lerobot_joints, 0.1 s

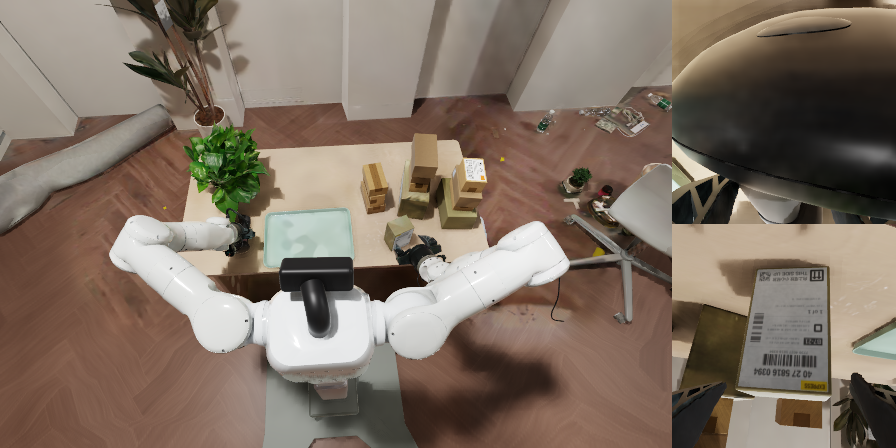R joints 48 -33 -112 -131 -96 36 31, 362 -279 142, 80 19 -57, -28 96 -8, 81. L joints 163 38 -111 -94 58 -1 -13, 464 335 30, 50 -4 -87, 7 100 0, 49. Camera -199 -46 1256, 49 1 -87, 0 -100 -2
{"right_j1.pos": 48.5, "right_j2.pos": -32.8, "right_j3.pos": -112.3, "right_j4.pos": -130.7, "right_j5.pos": -95.7, "right_j6.pos": 36.2, "right_j7.pos": 30.9, "right_grip.pos": 98, "left_j1.pos": 163.1, "left_j2.pos": 37.6, "left_j3.pos": -110.7, "left_j4.pos": -94.4, "left_j5.pos": 57.6, "left_j6.pos": -1.5, "left_j7.pos": -13.4, "left_grip.pos": 59}

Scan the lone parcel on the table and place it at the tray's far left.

{"right_j1.pos": 47.0, "right_j2.pos": -32.0, "right_j3.pos": -110.1, "right_j4.pos": -129.7, "right_j5.pos": -95.6, "right_j6.pos": 35.0, "right_j7.pos": 30.9, "right_grip.pos": 100, "left_j1.pos": 163.1, "left_j2.pos": 37.6, "left_j3.pos": -110.7, "left_j4.pos": -94.4, "left_j5.pos": 57.6, "left_j6.pos": -1.5, "left_j7.pos": -13.4, "left_grip.pos": 6}
